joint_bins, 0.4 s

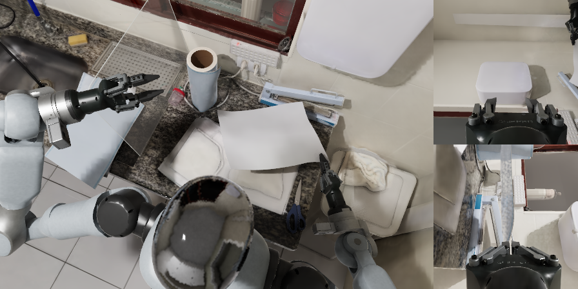R joints -144 19 70 135 -31 -2 20, 408 -216 157, 86 52 -5, 5 2 100, 4. L joints 127 -35 -143 -129 -51 -25 56, 264 236 503, 62 -78 1, 0 0 -100, 54. Camera -45 -36 1076, 36 15 -92, 38 -92 0

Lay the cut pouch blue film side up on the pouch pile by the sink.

128 137 143 136 133 141 116 0 128 128 128 128 128 128 128 133
